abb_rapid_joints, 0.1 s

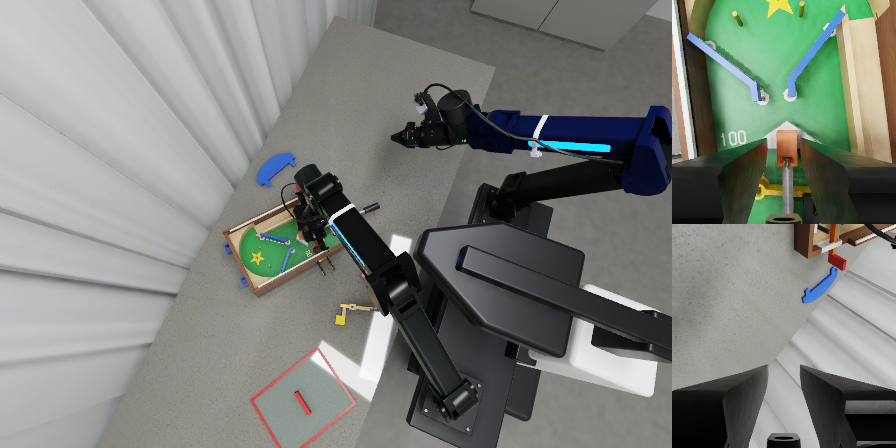R joints -11 63 30 -5 -6 45, 327 -284 218, 77 1 -64, 51 59 62, 28. L joints -35 155 138 -70 -26 101, 474 19 93, 26 33 -91, 72 -69 -5, 26. Camera 303 190 962, 11 -26 -96, -92 -39 0
T_ROB_R: MoveAbsJ [-10.5,63.0,30.2,-4.8,-6.5,45.4], vmax, fine, tool0;
T_ROB_R: g_MoveTo 27.5;
T_ROB_L: MoveAbsJ [-34.7,155.5,138.1,-69.8,-25.5,101.0], vmax, fine, tool0;
T_ROB_L: g_MoveTo 25.5;

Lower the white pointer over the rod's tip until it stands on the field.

T_ROB_R: g_MoveTo 27.7;
T_ROB_L: MoveAbsJ [-30.6,149.3,134.0,-70.8,-21.4,103.4], vmax, fine, tool0;
T_ROB_L: g_MoveTo 24.3;
